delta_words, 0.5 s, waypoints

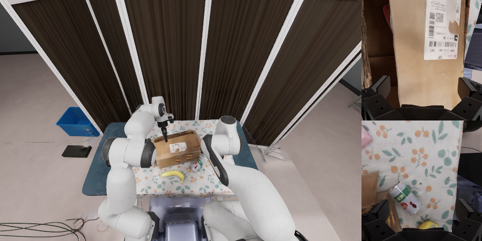R 213 827 432, 0 100 -1, 4 -1 -100, 85. L -129 921 615, 13 86 -48, 22 -50 -84, 85. Camera 1141, -1 76 66, 100 2 0

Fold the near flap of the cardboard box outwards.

L right 1 down 8 cw 1
